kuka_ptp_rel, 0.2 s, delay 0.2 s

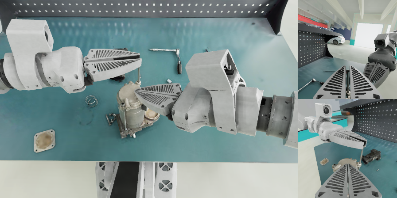R joints -98 -52 14 -138 53 -55 33, 427 -62 229, 39 78 -49, 84 -52 -16, 0. L joints -12 60 139 -110 -81 -32 -25, 487 -51 281, 25 -96 -12, -96 -27 13, 10. Camera 255 -89 546, 44 1 -90, 2 -100 0

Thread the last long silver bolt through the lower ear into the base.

L: PTP_REL {A1 0.06, A2 -0.06, A3 -0.03, A4 0.13, A5 -0.06, A6 -0.03, A7 -0.07}
L: GRIP(0.0)
